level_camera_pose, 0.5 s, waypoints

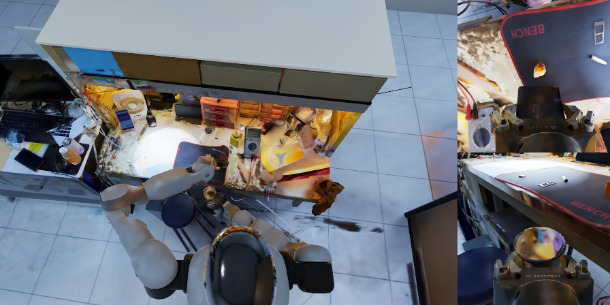R -129 1441 403, -61 50 62, 71 0 70, 71. L -61 1280 550, 22 82 53, -93 1 37, 82. Camera 1351, -1 91 42, 100 1 0
R468860351439550562571500570071 L485820387522582553407501537082

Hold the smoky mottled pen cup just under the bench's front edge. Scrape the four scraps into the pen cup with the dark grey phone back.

R468860351439550562571500570052 L484822387522582554407500537097
